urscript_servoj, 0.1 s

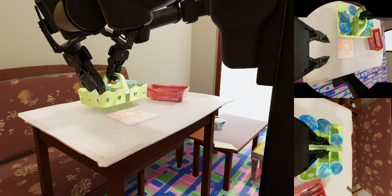R joints -93 -5 104 -79 -151 4 -70, 537 95 138, 47 -2 -88, -3 -100 0, 17. L joints 0 70 -1 -113 6 14 -85, 355 323 132, -4 -46 -88, -99 10 0, 61. Camera -240 762 272, 63 -74 -23, -77 -64 -1
servoj([-1.6179, -0.0794, 1.8233, -1.3801, -2.6347, 0.0630, -1.2244]) # right
rq_move(214) # right
servoj([0.0006, 1.2199, -0.0129, -1.9673, 0.1071, 0.2499, -1.4859]) # left
rq_move(111) # left

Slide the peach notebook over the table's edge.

servoj([-1.6188, -0.0787, 1.8224, -1.3802, -2.6333, 0.0633, -1.2250]) # right
rq_move(255) # right
servoj([-0.0085, 1.2106, -0.0359, -1.9824, 0.0954, 0.2686, -1.4730]) # left
rq_move(114) # left
